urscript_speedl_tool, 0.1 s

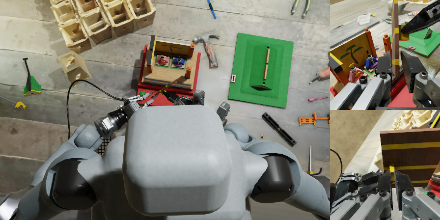R 2 1262 278, -79 23 57, 55 67 49, 6. L -36 1280 277, 78 23 58, 56 14 -81, 15. Camera 1544, 0 99 17, 100 0 0

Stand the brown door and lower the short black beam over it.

speedl(in_tool([0.000, 0.000, 0.000, 0.00, 0.00, 0.00]), a=5) # right
rq_move(255) # right
speedl(in_tool([-0.003, 0.010, -0.122, -0.07, -0.04, -0.01]), a=5) # left
rq_move(160) # left
